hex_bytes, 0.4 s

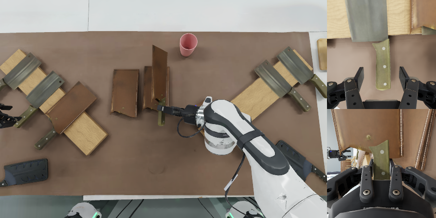R -9 757 95, -86 44 25, 47 88 7, 34. L -643 761 72, 9 99 7, 69 -1 -72, 63. Camera 860, 0 99 12, 100 0 0

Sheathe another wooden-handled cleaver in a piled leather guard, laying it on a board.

80180580080A803800FFF7FD7FF863800800800483
